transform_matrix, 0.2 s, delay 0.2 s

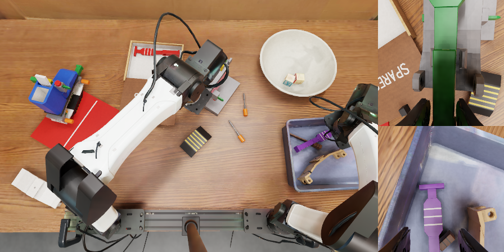R 264 -446 114, 18 -43 -88, -94 -34 -3, 42. L 337 12 198, 32 -5 -95, -56 -82 -15, 20. Camera 55 23 816, 30 -1 -95, 0 -100 1
right matrix: 0.292 -0.939 0.181 0.264 -0.835 -0.343 -0.430 -0.446 0.466 -0.026 -0.885 0.114; gripper: 0.042
left matrix: 0.767 -0.556 0.321 0.337 -0.573 -0.818 -0.048 0.012 0.289 -0.148 -0.946 0.198; gripper: 0.020

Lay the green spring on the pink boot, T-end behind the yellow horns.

right matrix: 0.292 -0.939 0.182 0.264 -0.836 -0.343 -0.429 -0.446 0.465 -0.026 -0.885 0.114
left matrix: 0.771 -0.554 0.313 0.334 -0.572 -0.819 -0.040 0.014 0.279 -0.148 -0.949 0.190; gripper: 0.000
